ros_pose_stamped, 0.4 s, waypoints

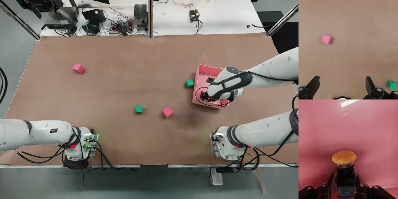R 274 -428 19, -16 5 -99, -30 -95 0, 38. L 497 477 553, 4 3 -100, 2 -100 -3, 85. Camera -52 21 935, 35 1 -94, 0 -100 -1
right_pose: {position: {x: 0.2737, y: -0.4278, z: 0.0190}, orientation: {x: -0.985, y: 0.153, z: 0.084, w: 0.011}}
right_gripper: {position: 0.0382}
left_pose: {position: {x: 0.4972, y: 0.4766, z: 0.5532}, orientation: {x: -1.000, y: -0.009, z: -0.020, w: 0.013}}
left_gripper: {position: 0.0847}

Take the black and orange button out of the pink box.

right_pose: {position: {x: 0.2799, y: -0.4361, z: 0.0557}, orientation: {x: -0.988, y: 0.130, z: 0.085, w: 0.013}}
right_gripper: {position: 0.0004}
